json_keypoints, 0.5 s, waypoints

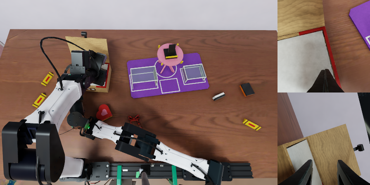R 357 330 109, 96 26 12, -3 -33 94, 29. L 416 202 119, 56 -19 -80, -32 -95 0, 0. Camera 67 36 793, 35 -1 -94, 0 -100 1
{"right": {"points": [242.0, 298.3, 94.0, 357.6, 338.0, 85.7, 356.1, 321.7, 132.0]}, "left": {"points": [348.2, 225.0, 215.1, 412.7, 192.6, 118.8, 419.2, 211.5, 118.8]}}

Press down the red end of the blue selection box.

{"right": {"points": [239.2, 301.4, 84.5, 354.9, 340.9, 75.4, 353.4, 324.5, 122.5]}, "left": {"points": [346.7, 224.2, 182.7, 411.6, 191.9, 86.5, 418.1, 210.8, 86.6]}}
